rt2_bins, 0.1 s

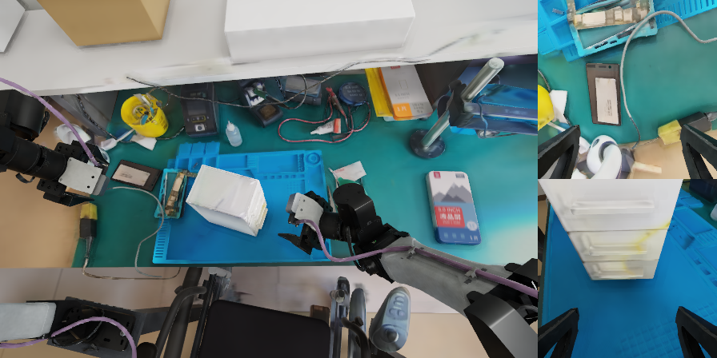R 301 -6 63, 12 87 -48, 99 -14 -1, 75. L 300 432 164, 13 -14 -98, -98 12 -15, 80. Camera 141 -45 698, 37 15 -92, 17 -98 -9

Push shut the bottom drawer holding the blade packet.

0 128 128 128 128 128 128 40 128 128 128 128 128 128 26
